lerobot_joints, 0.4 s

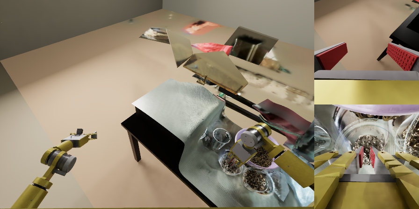R joints -83 73 -120 91 18 -89 -90, 405 -442 51, 0 0 -100, -88 -48 0, 15. L joints -79 -90 106 -100 20 45 -23, 564 422 127, 73 1 -68, 0 -100 -2, 83. Torso joints 322. Base. Camera 60 0 927, 68 0 -73, -1 -100 0
{"right_j1.pos": -83.4, "right_j2.pos": 72.8, "right_j3.pos": -119.9, "right_j4.pos": 91.3, "right_j5.pos": 18.0, "right_j6.pos": -88.5, "right_j7.pos": -89.8, "right_grip.pos": 18, "left_j1.pos": -79.4, "left_j2.pos": -89.6, "left_j3.pos": 105.9, "left_j4.pos": -99.7, "left_j5.pos": 19.6, "left_j6.pos": 45.0, "left_j7.pos": -22.5, "left_grip.pos": 100, "t1.pos": 322.0, "forward.pos": 0.0, "left.pos": 0.0, "turn_left.pos": 0.0}

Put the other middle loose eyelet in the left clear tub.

{"right_j1.pos": -83.4, "right_j2.pos": 72.8, "right_j3.pos": -119.9, "right_j4.pos": 91.3, "right_j5.pos": 17.9, "right_j6.pos": -88.5, "right_j7.pos": -89.8, "right_grip.pos": 40, "left_j1.pos": -79.4, "left_j2.pos": -89.6, "left_j3.pos": 105.9, "left_j4.pos": -99.7, "left_j5.pos": 19.6, "left_j6.pos": 45.0, "left_j7.pos": -22.5, "left_grip.pos": 100, "t1.pos": 322.0, "forward.pos": 0.0, "left.pos": 0.0, "turn_left.pos": 0.0}
